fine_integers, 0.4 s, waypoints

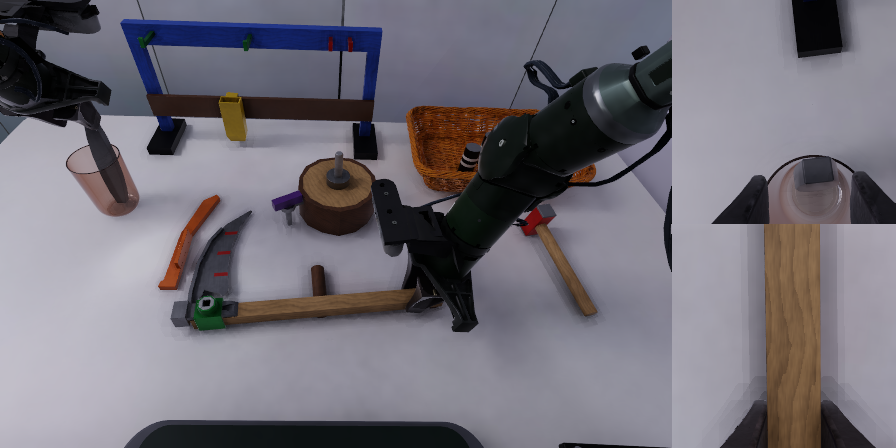R 222 -133 21, -7 27 -96, 99 11 -4, 20. L 400 313 160, 51 -1 -86, -6 -100 -2, 36. Camera -19 -18 439, 65 -3 -76, 0 -100 3
22175,-13331,2059,-19424,-21507,-2243,2005,39959,31348,15998,-30205,925,-8381,3606

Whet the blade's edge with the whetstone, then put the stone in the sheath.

22171,-13335,2042,-19425,-21504,-2238,0,40721,30993,13927,-30237,880,-8205,3572
